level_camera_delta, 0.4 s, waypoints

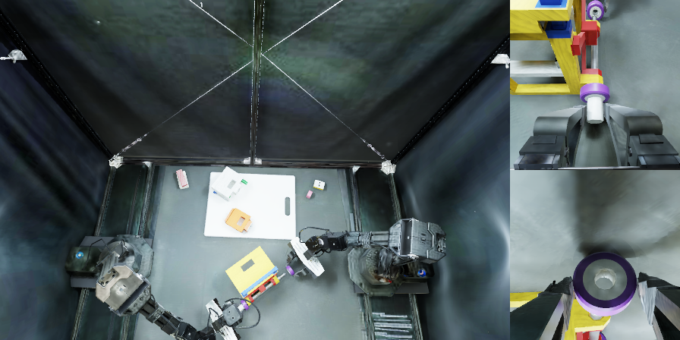R 168 1226 161, -38 88 -30, 59 -2 -81, 37. L -24 1233 25, 62 65 44, 58 0 -81, 19. Camera 1254, 2 91 42, 100 -3 0

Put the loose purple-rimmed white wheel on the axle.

R488499496501500501463 L500500500500500500481
